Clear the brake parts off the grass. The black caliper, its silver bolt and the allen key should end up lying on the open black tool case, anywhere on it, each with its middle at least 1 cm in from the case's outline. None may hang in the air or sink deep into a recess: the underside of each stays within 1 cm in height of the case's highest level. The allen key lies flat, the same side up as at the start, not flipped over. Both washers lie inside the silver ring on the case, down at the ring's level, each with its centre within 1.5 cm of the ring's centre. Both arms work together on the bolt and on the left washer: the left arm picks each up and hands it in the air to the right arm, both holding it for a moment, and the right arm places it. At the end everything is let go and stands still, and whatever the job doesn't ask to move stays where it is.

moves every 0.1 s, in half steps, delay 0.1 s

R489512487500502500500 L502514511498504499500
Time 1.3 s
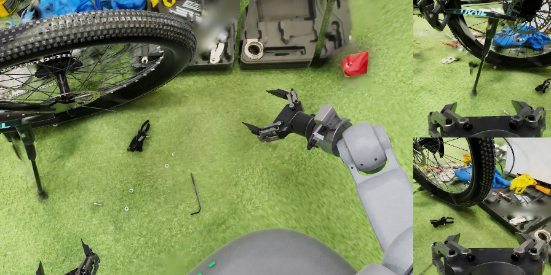C574 R533792352435559549562503579098e608739229 L421792270459560569587502550097e495734140

R480524476502506501500 L504528522496506499500
R459542448500512500500e496488455 L507552542490516500500
R447552430496516499500e493484445 L512570555487524498500e402520530
R428558408490518500460 L509582563480534498460e371518545
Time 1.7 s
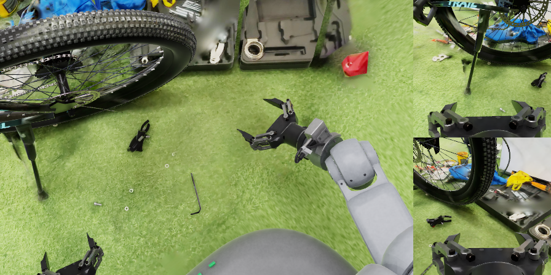C574 R526801343442560555570502572093e604737221 L423802279469565569593504537092e483737147

R424558408486524499460 L512588565475542497460
R420560402478530499460e475492462 L509584566475542497460
R422558404475530497460e498498496 L506586556472542497466
R421566401470526490468 L505592551472542497478
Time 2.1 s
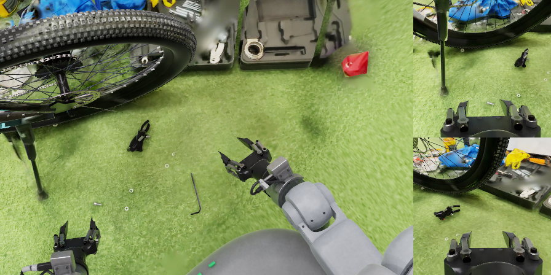C574 R514813324458570557585508552037e598738216 L426819294492577563600505506042e460739162

R425570406465528490480 L502598548474542498488
R429576421463530486493e456540564 L501598536478534499500
R440588429462528480500e445546589 L498594526481526499500
R455592453469520478500 L503574512487516498500
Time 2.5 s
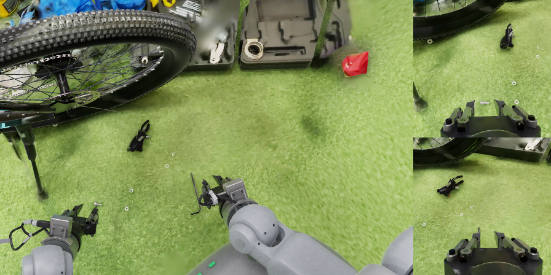C574 R503826310477586546595509530025e591743225 L428835302506585553598503483034e448738178

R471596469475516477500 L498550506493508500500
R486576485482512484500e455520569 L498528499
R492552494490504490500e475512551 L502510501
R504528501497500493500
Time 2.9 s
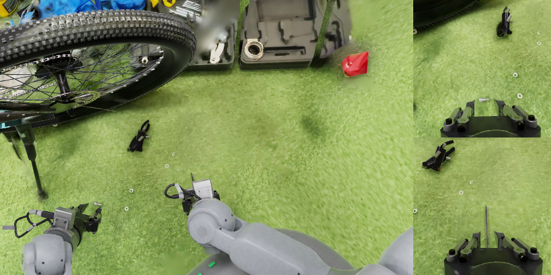C574 R499840306491593535598502521025e581748238 L427841302508586550598503480034e446737186

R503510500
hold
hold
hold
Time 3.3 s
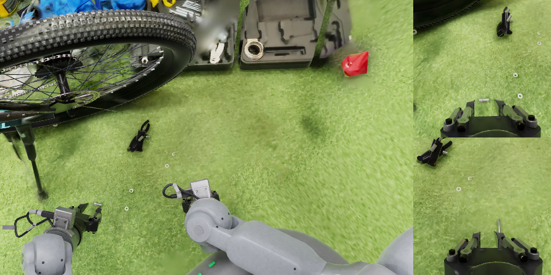C574 R499841306491593535598501521025e580748240 L427841302508586550598503479034e446737186

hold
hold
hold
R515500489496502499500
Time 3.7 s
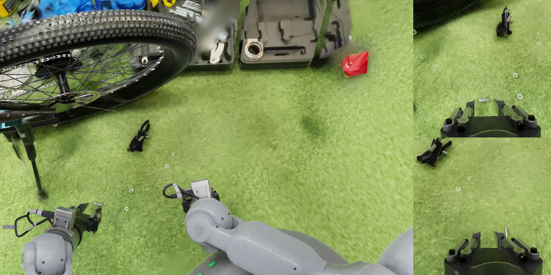C574 R499841306492593535598501521025e582748240 L427841302508586550598503479034e446737186

R528500478491502499500
R546500467487502498500e544496507
R557500462485502497500e558494512
R552498473491500496500
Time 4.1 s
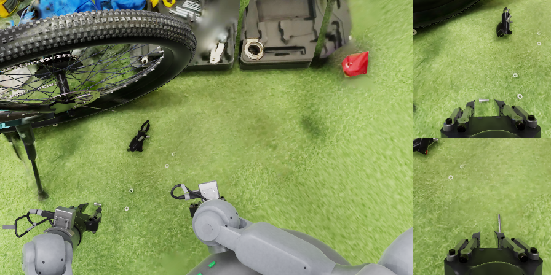C574 R509842298495596526598500519025e587747240 L427841302508586550598503479034e446737186

R535498479492500497500
R514496491e522496514
R506498499e517498517
R499498504
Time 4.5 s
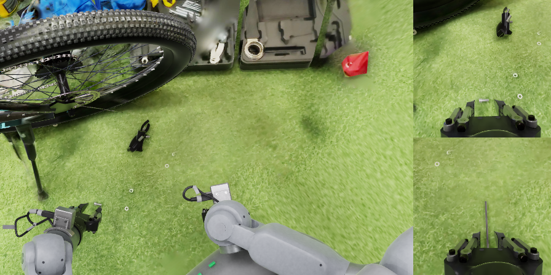C574 R512841296496597523598500519025e592747241 L427841302508586550598503479034e446738186

hold
R497498500
R497498500
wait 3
R500510500502498501500 L500512503500498500500
R500522500 L501524506500496500500
R507532497498498499500e517500542 L502530504498494499500
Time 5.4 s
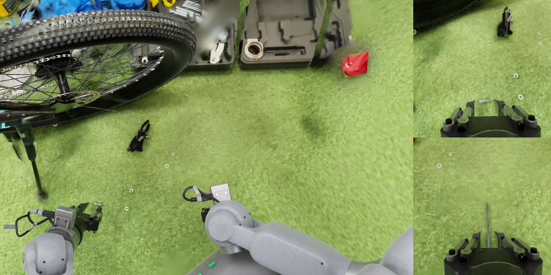C574 R511843296494597524598501520025e593747243 L428843303508586550598503480034e447738188

R507532497498496499500e518500553 L499530502498494499500
R512524504502496497500 L496522502
R508518496 L496516499
R501510498e509498539 L494510501
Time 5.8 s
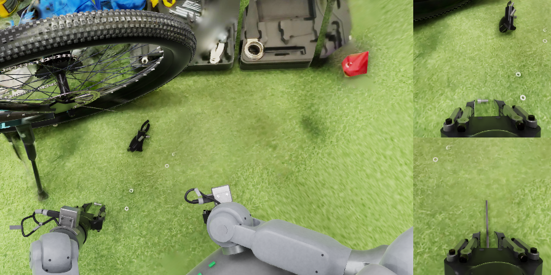C574 R512848296494597523598501521025e595746250 L428848304507586550598502483034e449739191

R500508500e512496551 L497506500
R508508503 L499506502
R508510499 L499506502
R504508498e506496529 L500506500
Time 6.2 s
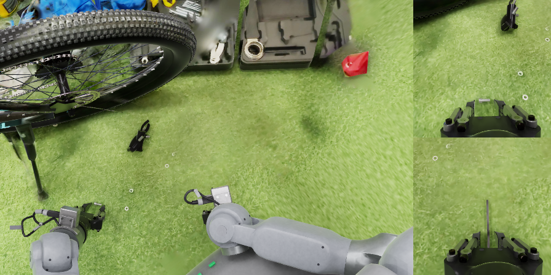C574 R512849296494597523598501521025e596746256 L428849304507586550598502483034e449739192

R503506500e507496537 L498504499
R508504503
R507504500
R506504499
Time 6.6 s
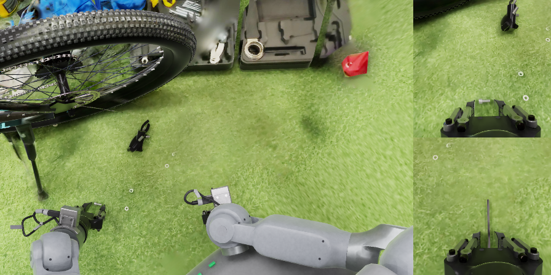C574 R512849296494597524598501521024e597746260 L428850304507586550598502483034e449739192

R506504499
R506504499
R506504499
R506504499
R504504498
R504504498
R506504499
R504504498
R504504498
R504504498
R504504501498500499488 L500502500500500500494
R504506501498500499488 L500504503500500500494
R503506500500500500480 L502502501500500500480
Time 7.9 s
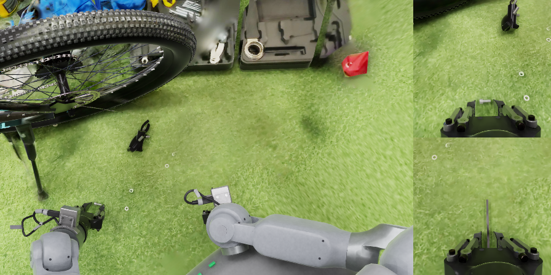C574 R512849296494597523598501521011e597745260 L427850305507586550598502483027e449739192

R502504497500500500485e502498511 L503502500500500500483
R502504497500500500494e502498511 L504502498500500500488
L504502498500500500492
L504502498500500500492
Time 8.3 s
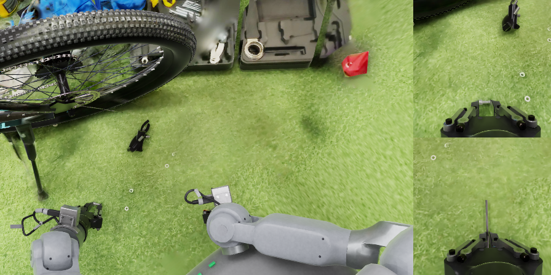C574 R512850296494597524598501521004e598745261 L427850305506586550598503483020e449739192

L504502498500500500492
R501486498 L504486498
R501468498 L504468498
R496458499 L499456504
R490458500 L496452512
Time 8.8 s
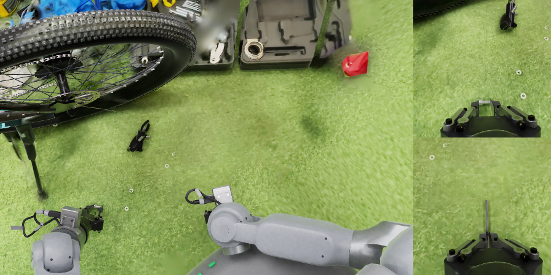C574 R513845296495597523598500521004e599745262 L428846303506587549599503483020e449739190

R493476500e505496514 L500470510
R492490501e501498516 L500484507
R495494504 L501492506
R494496501 L499492504
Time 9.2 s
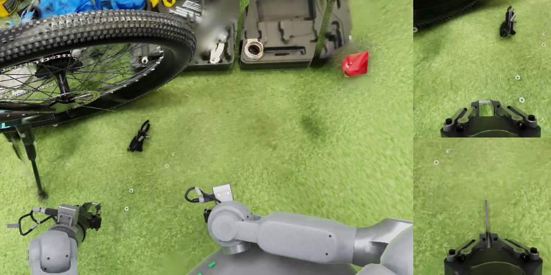C574 R513843296495597523598500521004e600744263 L428843304506587550598503483020e448739188

R494496501 L499492504
R493496500 L499492504
R494496501 L499494504
R496496499
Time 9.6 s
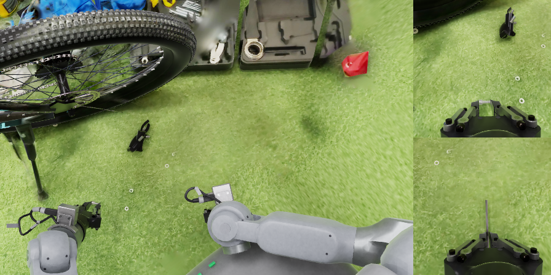C574 R513843296494597523598501521004e600744263 L428843304506586550598503483020e448738188

hold
hold
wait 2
R505486514 L510480503503506500490
R512472528 L520460502506510499490
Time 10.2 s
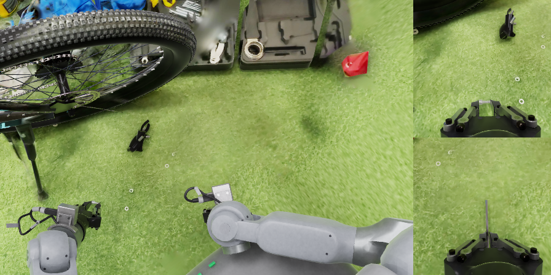C574 R513841297494597523598501521004e601744264 L429840305508586551598503481020e446738185

R523454564506502499496 L542432503515524496490
R531444587507504500497 L565414503524538495490
R538444607506506502497 L569414501528544496490
R544446616507506500497 L576424501529548494490
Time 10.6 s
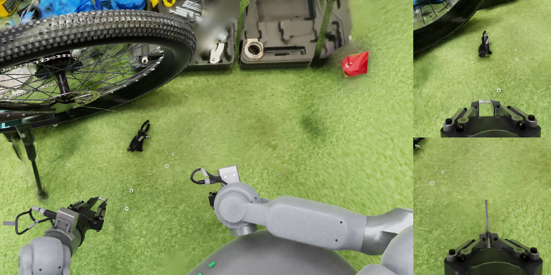C574 R519831313494596526598501518004e606740271 L441823306526575560590504456020e442735179

R549452622508506499497e533466566 L579436500529548494490
R548456621507506500497e534462572 L575440502529548494490
R553462628510504500497 L578442512529548494490
R553468625508504499497 L575446515529546494490
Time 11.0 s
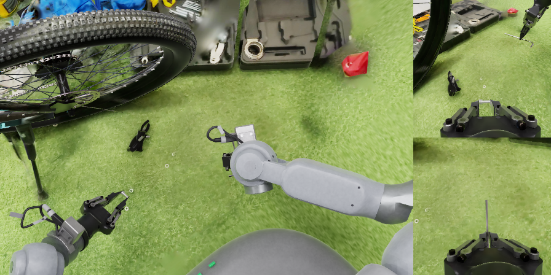C574 R526824334494595530599501516004e611735281 L456811307549562562572512432020e439733179

R556474624506506499497 L583450526526542494490
R554474626507508500497e520454564 L587452536524538495490
R557478626508508499497e518450567 L566464535517526497490
R559482627508506496497 L542480528508514499490
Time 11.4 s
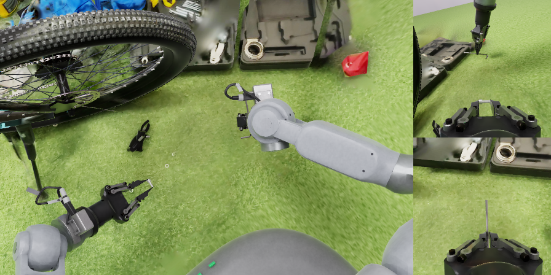C574 R534818358494594534599502511004e614728291 L473801314566549556553523418020e438733186

R559490622507506497497 L518494513502506501490
R557492623506506499497 L508498506
R560498625507506497497e491462553
R557504626507508497497e484462555
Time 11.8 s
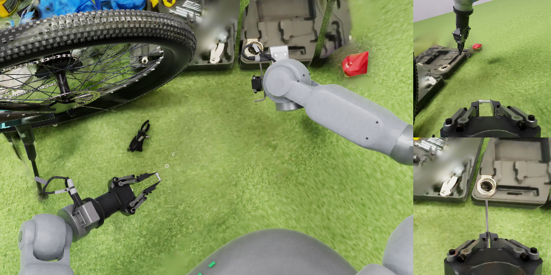C574 R543816382495592538600502508004e613722301 L475800315568549555551523417020e439733189

R563516620507508497497
R560526618507508497497
R552546605504508498497
R541564594504508498497
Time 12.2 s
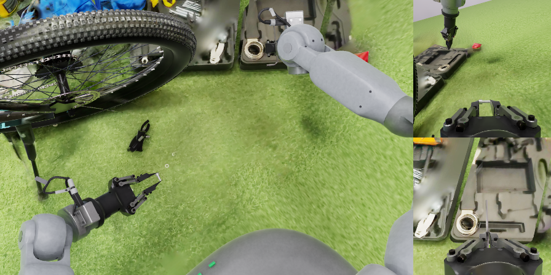C574 R553822410496589545600502504004e603718310 L475800315568549555550523417020e439733189

R532578555502506497497
R520580524e430506521
R509566504e445504514
R509548501
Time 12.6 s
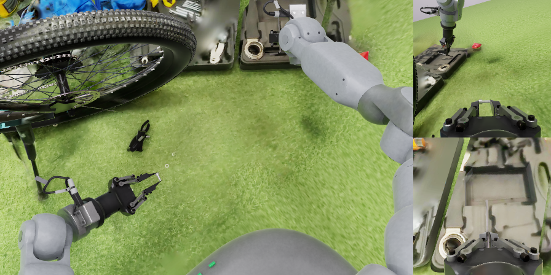C574 R555833416498589545600502502004e592719314 L475800315568549555550523417020e439733189

R504534498
R502526497
R501514498
R504510495
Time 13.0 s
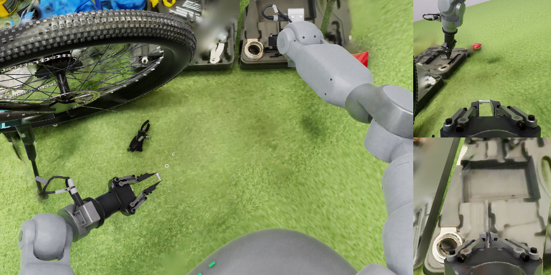C574 R556838417498589545600501501004e587720315 L476800315568549555550523417020e439733189

R502506494
R502506494
R502506494
R502506494
R502506494
R502506494
R501506496
R501502498
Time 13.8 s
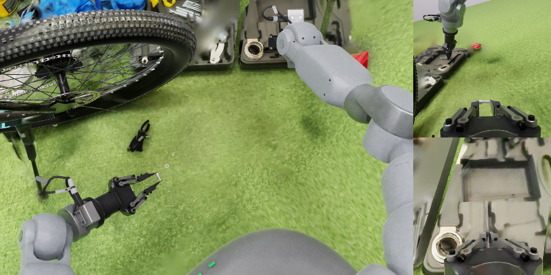C574 R556839416498589545600501502004e586720315 L476800315568549555550523417020e439733189

hold
hold
hold
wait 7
R499500502502502501518
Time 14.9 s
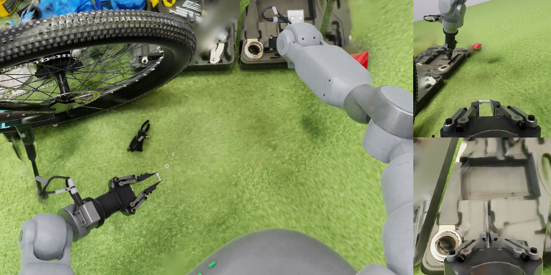C574 R556838416499589545600501502005e586720315 L476800315568549555550523417020e439733189

R500500500502502501518
R500502497499500502514
hold
hold
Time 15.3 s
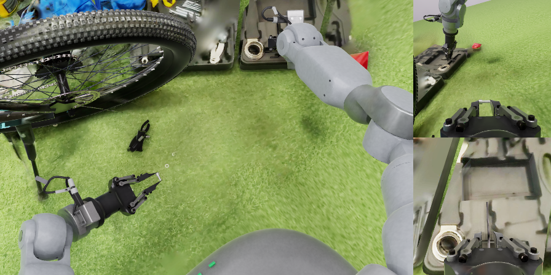C574 R556838416498589545600502501020e587720315 L476800315568549555550523417020e439733189

hold
hold
R501480496
R502460494
R493436485501496506500
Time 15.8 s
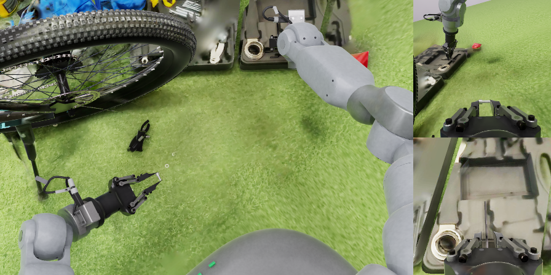C574 R557835415499590544600501501020e593719314 L476800315568549555550523417020e439733189

R485422477502494511500
R473414448504490515500
R462408426504486518500
R451418408503484520500e608450470
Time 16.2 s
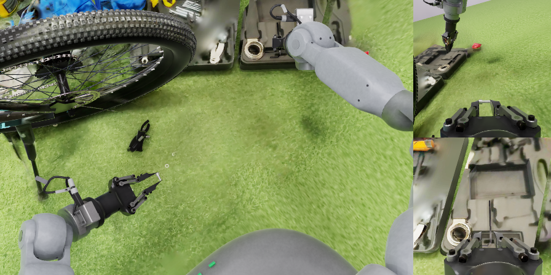C574 R553821404488589545599510506020e611715309 L476800315568549555550523417020e439733189

R448424405503484520500e592446475
R448438395503484517500
R447444390501486518500
R441448390501486518500
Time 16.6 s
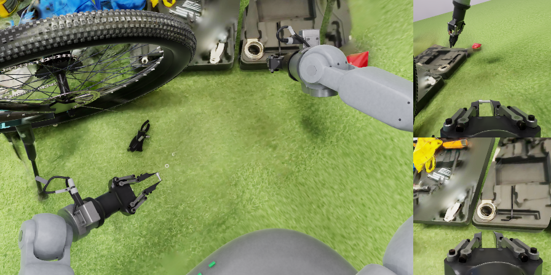C574 R542808381470585544595525516020e629705303 L476800315568549555550523417020e439733189

R441452390501484518500
R438456388501484518500
R441460388501486518500e532482474
R435464386500486517500e524494470
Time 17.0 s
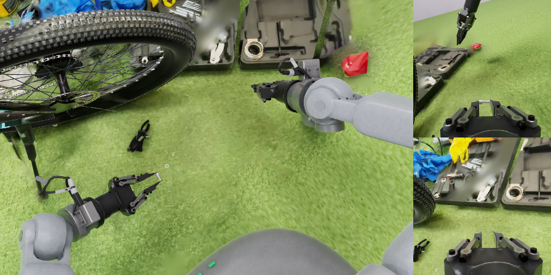C574 R532801361458580542590535524020e636700299 L476800315568549555550523417020e439733189

R432466389501488518500
R430466389500486520500
R430474382499486519500
R427478385500486520500
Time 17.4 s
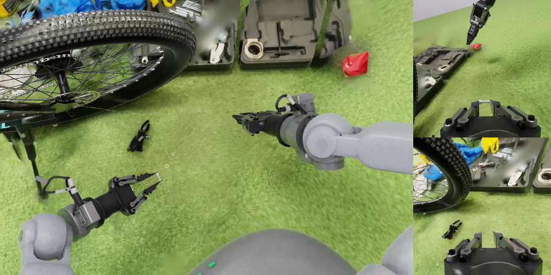C574 R519795341445574539583545532020e639701294 L476800315568549555550523417020e439733189

R421482381499486522500
R420490385499486519500e491556454
R415492389498486520500e484566447
R407500400498486523500
